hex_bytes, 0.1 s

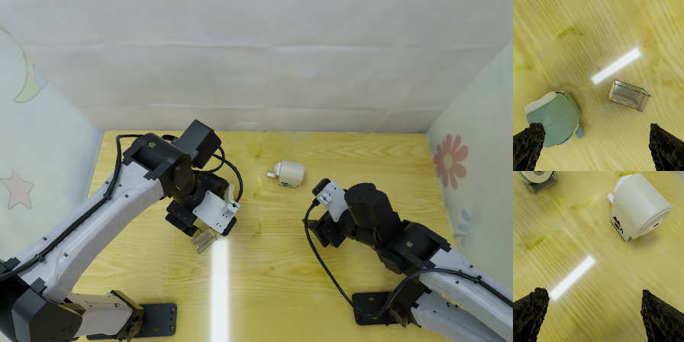R 145 705 213, -49 74 47, 70 1 72, 75. L -104 657 197, 21 98 -7, -54 5 -84, 83. Camera 807, 0 91 41, 100 0 0

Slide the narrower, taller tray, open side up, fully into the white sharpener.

8008008007F28027F431584B83E82180575687C1D8
